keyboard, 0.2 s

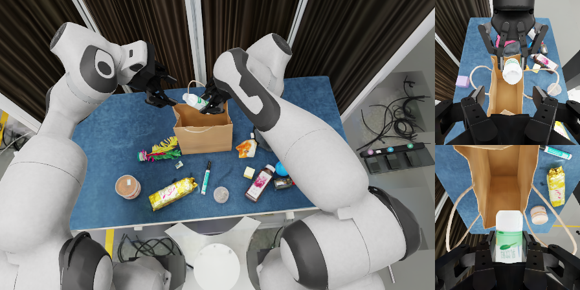R -52 816 458, -62 79 -6, 8 -1 -100, 36. L -143 741 459, 62 78 6, 9 0 -100, 66. Camera 1165, -1 93 36, 100 1 0

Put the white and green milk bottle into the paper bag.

R> x36
